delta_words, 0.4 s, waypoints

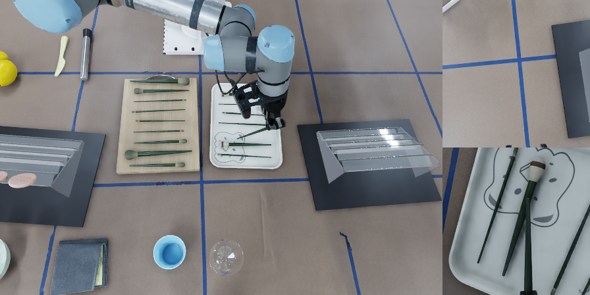R 190 743 408, 16 98 -10, -31 15 94, 8. L 797 591 405, 0 100 -1, -100 0 4, 32. Camera 808, 5 91 41, 100 -6 0

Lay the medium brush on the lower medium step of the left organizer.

R right 62 up 82 away 26 tipnear 21 ccw 31 tipright 14 close 8 L right 0 tipaway 0 close 1
